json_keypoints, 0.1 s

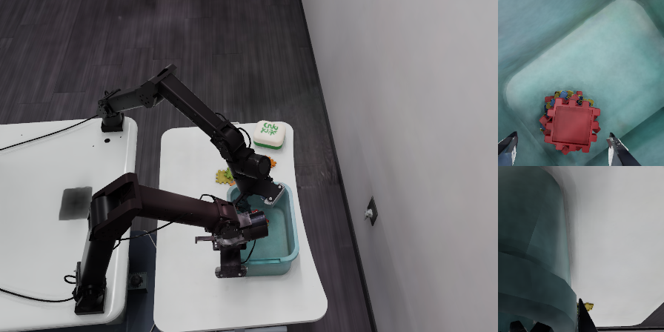R 352 -173 110, 1 39 -92, -100 5 1, 14. L 437 -73 103, 30 -25 -92, -64 -77 0, 67. Camera 346 -768 1184, 6 62 -79, 100 -9 0
{"right": {"points": [350.3, -220.0, 219.9, 368.5, -173.5, 109.5, 334.8, -172.0, 109.7]}, "left": {"points": [401.4, -42.8, 213.7, 409.0, -106.3, 103.2, 464.7, -39.6, 102.9]}}

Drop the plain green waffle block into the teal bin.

{"right": {"points": [350.1, -220.3, 218.5, 366.1, -174.7, 107.7, 336.3, -173.3, 108.0]}, "left": {"points": [401.3, -42.8, 213.7, 408.5, -106.6, 103.2, 464.7, -39.5, 102.9]}}
